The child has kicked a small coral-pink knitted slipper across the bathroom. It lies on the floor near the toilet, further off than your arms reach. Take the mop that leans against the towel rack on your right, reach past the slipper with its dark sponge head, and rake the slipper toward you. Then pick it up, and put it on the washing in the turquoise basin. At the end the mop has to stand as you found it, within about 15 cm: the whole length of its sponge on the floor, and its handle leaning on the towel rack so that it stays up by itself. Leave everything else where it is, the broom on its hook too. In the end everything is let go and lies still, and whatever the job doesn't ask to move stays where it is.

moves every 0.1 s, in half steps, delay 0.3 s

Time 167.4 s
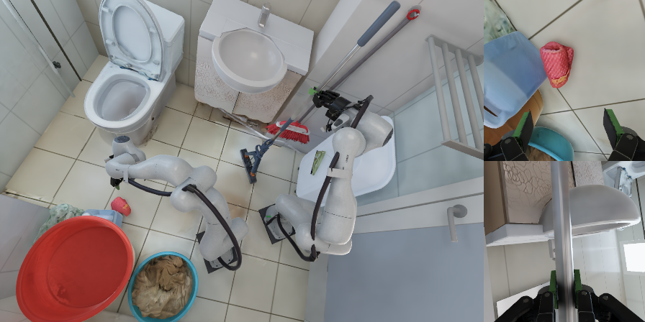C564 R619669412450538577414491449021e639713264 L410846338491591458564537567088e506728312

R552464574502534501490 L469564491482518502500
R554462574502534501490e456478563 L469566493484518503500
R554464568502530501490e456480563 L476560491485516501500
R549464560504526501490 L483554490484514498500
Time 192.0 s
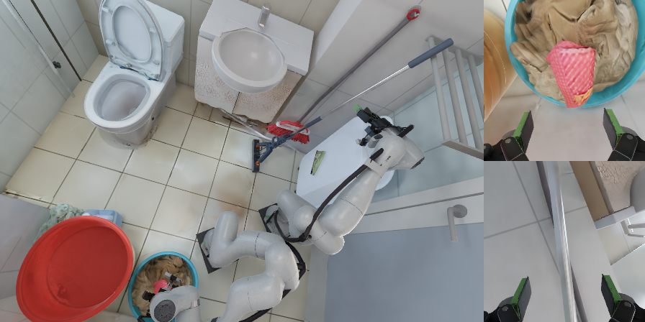C564 R686682412467530589409466478087e633709272 L477821198485599494591512461088e595720238

L492498506
L494500504
hold
hold
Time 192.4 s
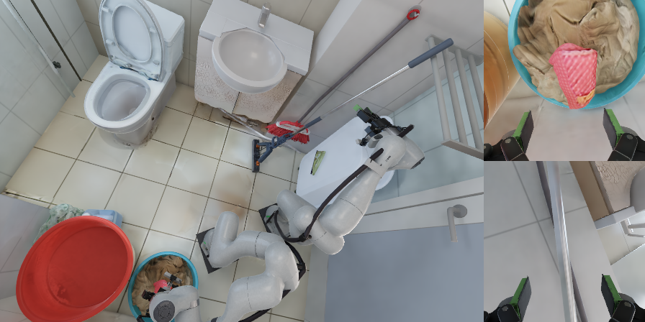C564 R686682412467530589409466478087e633709272 L476820199485599496590512459088e595720237

L501504498
L501504496
L501504496
L501502498
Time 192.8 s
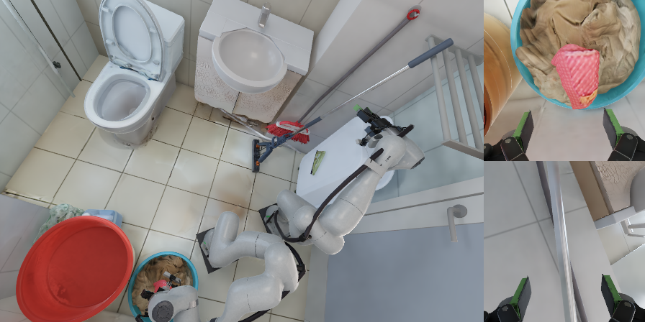C564 R686682412467530589409466478087e633709272 L476820200485599497590512458088e595720237

hold
hold
hold
hold
hold
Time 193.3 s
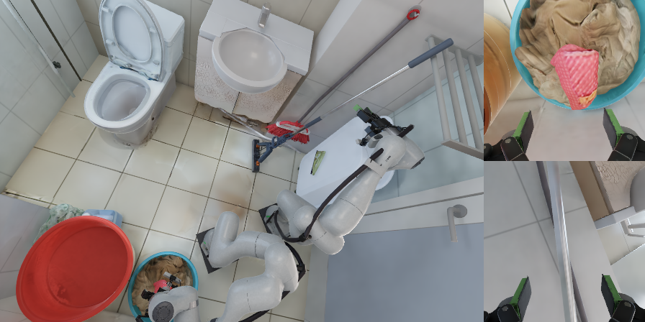C564 R686682412467530589409466478087e633709272 L476820199485599497590513459088e595720237

hold
hold
hold
hold
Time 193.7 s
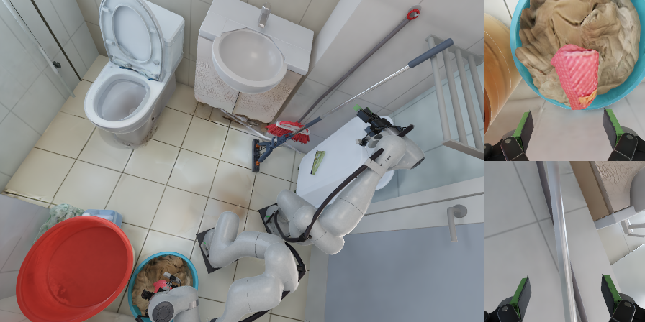C564 R686682412467530589409466478087e633709272 L476820200485599497590513458088e595720237

hold
hold
hold
hold
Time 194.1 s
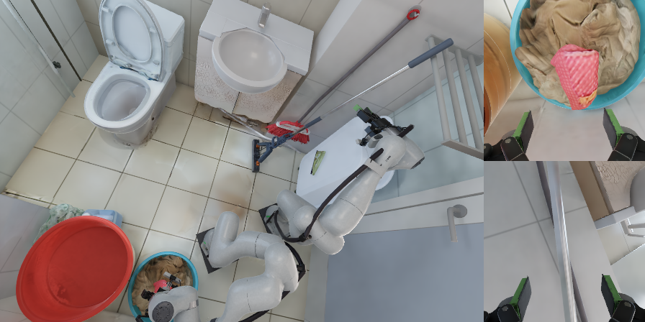C564 R686682412467530589409466478087e633709272 L476820200485599498590513458088e595720237

done
